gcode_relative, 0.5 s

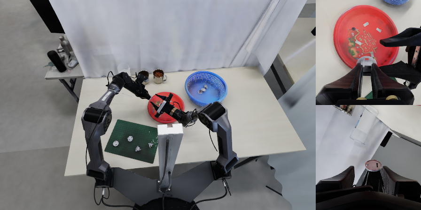R 390 19 159, 71 70 -8, -65 60 -47, 49. L 408 61 165, 8 -54 -84, -76 -58 30, 16. Camera -161 35 972, 53 -3 -85, -6 -100 0

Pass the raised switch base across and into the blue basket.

T1 G91 G1 X0.2 Y0.0 Z-0.3 A0.0 B0.0 C0.0 S49.9
T2 G91 G1 X0.5 Y-0.5 Z-0.1 A-0.1 B0.0 C-0.2 S0.0
